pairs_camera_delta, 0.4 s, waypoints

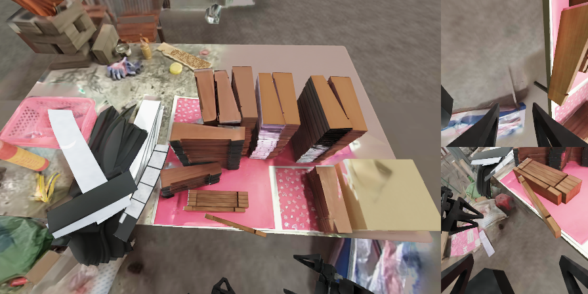R 213 372 513, -80 -7 60, 55 -49 67, 99. L 7 448 561, 12 -3 99, 26 -96 -6, 39. Base. Camera 806, -1 -43 -90

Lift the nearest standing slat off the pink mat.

R: position x=+0 y=+0 z=+0 rotation rx=-0.1 ry=+0.0 rz=+0.0 | L: position x=+16 y=-2 z=-3 rotation rx=-0.8 ry=+1.4 rz=-0.1 grip=+1
